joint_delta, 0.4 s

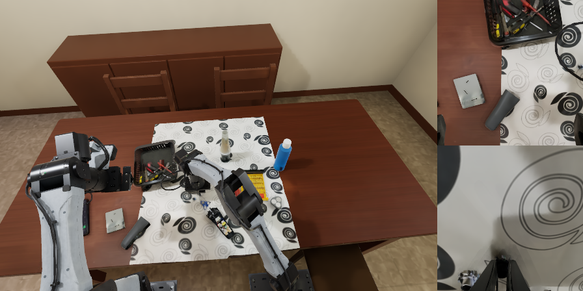R joints 37 134 109 -66 0 37, 359 40 20, -1 -1 -100, 1 -100 1, 10. L joints 12 78 98 -84 5 11, 275 274 309, 45 1 -90, 1 -100 0, 97. Camera -66 -39 876, 62 -2 -78, -7 -100 -3

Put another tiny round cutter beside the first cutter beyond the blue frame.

R500500497501499501514 L500500500500500500501
